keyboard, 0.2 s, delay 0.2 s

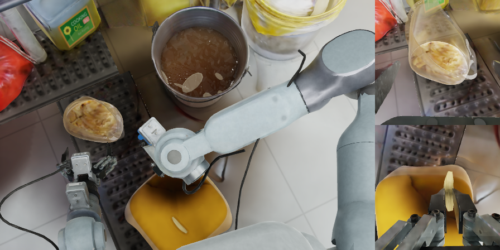R -52 1159 214, -12 99 12, 73 0 68, 10. L -260 1192 264, -12 55 83, 99 1 14, 101. Camera 1437, 0 97 26, 100 0 0

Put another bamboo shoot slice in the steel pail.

R> d8 r1 w29 i1 j1 x10
